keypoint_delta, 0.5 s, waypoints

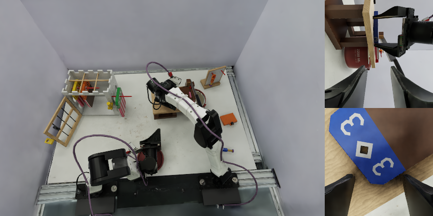R 28 851 511, 27 83 49, 88 0 -48, 71. L -31 851 334, -6 0 100, 0 -100 0, 34. Camera 995, -1 87 49, 100 1 0

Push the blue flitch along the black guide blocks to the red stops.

R505499503495497505504498502 L500500500500496500500505500
